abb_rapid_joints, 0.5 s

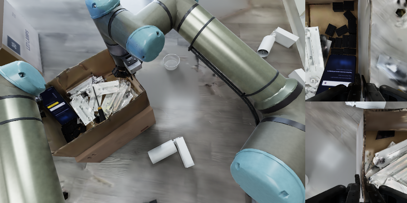R joints 118 -56 41 -76 -91 12, 569 153 348, 0 0 -100, -29 96 0, 5. L joints 100 -81 76 -86 -90 -6, 526 534 354, 1 0 -100, -29 96 0, 5. Camera 215 137 862, 39 -5 -92, -31 -95 -8
T_ROB_R: MoveAbsJ [118.4,-55.9,41.0,-75.6,-90.5,12.1], vmax, fine, tool0;
T_ROB_R: g_MoveTo 5.1;
T_ROB_L: MoveAbsJ [100.1,-81.2,76.4,-86.2,-90.4,-5.9], vmax, fine, tool0;
T_ROB_L: g_MoveTo 4.7;

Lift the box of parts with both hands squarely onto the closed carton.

T_ROB_R: MoveAbsJ [118.4,-56.1,42.3,-76.6,-90.6,12.1], vmax, fine, tool0;
T_ROB_R: g_MoveTo 0.4;
T_ROB_L: MoveAbsJ [100.2,-81.1,77.4,-87.1,-90.4,-5.8], vmax, fine, tool0;
T_ROB_L: g_MoveTo 0.0;
